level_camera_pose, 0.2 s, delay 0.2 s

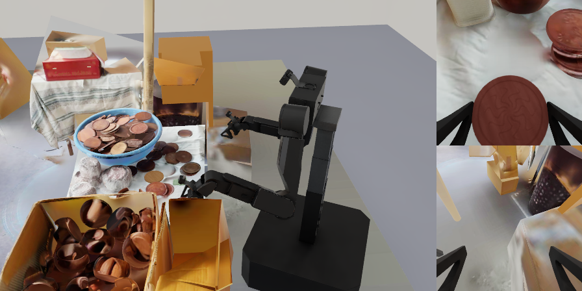R 46 1345 2134, -73 54 42, 41 -15 90, 99. L -148 1213 1343, -71 70 -4, -6 0 100, 87. Base. Camera 1229, 0 56 83, 100 0 0
R511836784427554542541485590099 L463803586429570496494500600087 B500500500

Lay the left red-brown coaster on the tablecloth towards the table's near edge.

L463804586430571497495499600100
